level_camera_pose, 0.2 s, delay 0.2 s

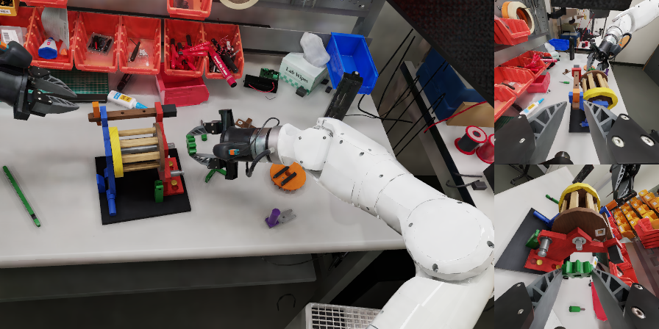R 19 723 585, -81 51 29, -22 -72 66, 41. L -228 633 580, 83 50 23, 28 -3 -96, 26. Camera 858, 15 79 60, 98 -18 0
R505681396419551529478428566041 L443658395583550523528497404026

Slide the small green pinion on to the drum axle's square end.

R501680396418549529480428566000 L443658395583550523528497404025
